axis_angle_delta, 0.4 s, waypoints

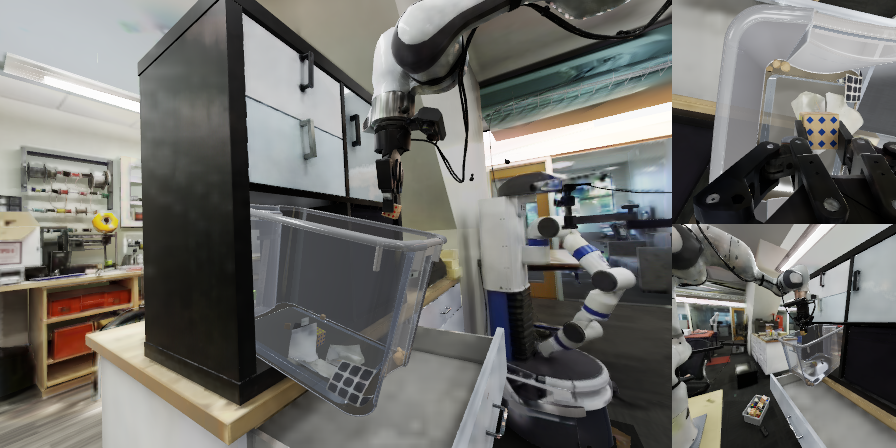R 602 -12 338, 10 -1 -99, -16 99 -3, 28. Camera 376 518 284, 57 -82 4, -82 -57 -6

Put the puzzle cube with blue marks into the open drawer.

position: 0.4 0.1 0.5; rotation: 0.63 0.42 0.65 2.1; gripper: 0.0
